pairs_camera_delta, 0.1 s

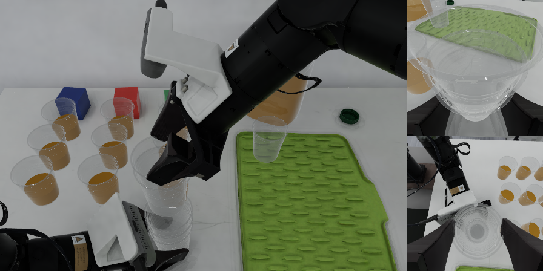R -45 18 378, -64 56 53, -4 -71 70, 58. L -52 159 521, 80 3 60, 45 64 -63, 52. Camera 511, 0 -70 -71

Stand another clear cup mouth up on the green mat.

R: position x=+3 y=-2 z=-1 rotation rx=+0.2 ry=+0.1 rz=+0.2 grip=-3 | L: position x=+0 y=+0 z=+0 grip=+28
